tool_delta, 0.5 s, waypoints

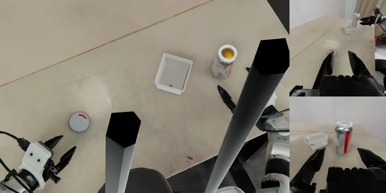R 228 1019 419, -55 13 83, 84 1 55, 85. L -177 959 238, 56 37 74, 80 -1 -61, 36. Camera 1078, 0 94 35, 100 0 0

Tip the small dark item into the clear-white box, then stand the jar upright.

R511503490499501500501 L500500500500500500501
